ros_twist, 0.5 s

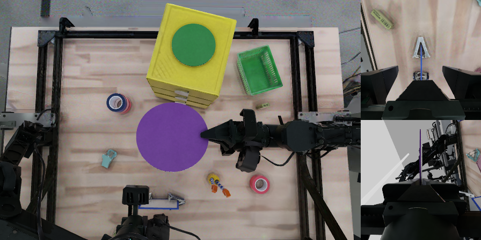R 2 -63 231, 1 100 6, -31 6 -95, 4. L -218 109 127, 0 1 -100, 100 -3 0, 78. Camera 1 3 699, 8 -2 -100, 0 -100 2

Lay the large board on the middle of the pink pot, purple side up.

right_twist: {linear: {x: -0.033, y: -0.010, z: -0.094}, angular: {x: -0.15, y: -0.27, z: -0.01}}
right_gripper: {position: 0.000}
left_twist: {linear: {x: 0.000, y: 0.000, z: 0.000}, angular: {x: 0.00, y: 0.00, z: 0.00}}
left_gripper: {position: 0.079}
